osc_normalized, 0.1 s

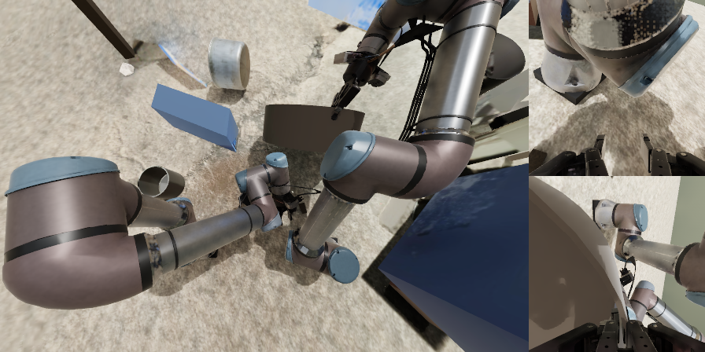R 489 -221 396, -78 41 -47, -52 -2 85, 6. L 139 -99 120, -68 -19 -71, -48 85 23, 44. Camera 152 -31 837, 25 5 -97, 6 -100 -4

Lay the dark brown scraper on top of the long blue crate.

[0.000, 0.000, -0.004, 0.000, 0.000, 0.000, 1.00, 0.034, -0.066, -0.061, -0.037, -0.016, -0.008, -0.03]
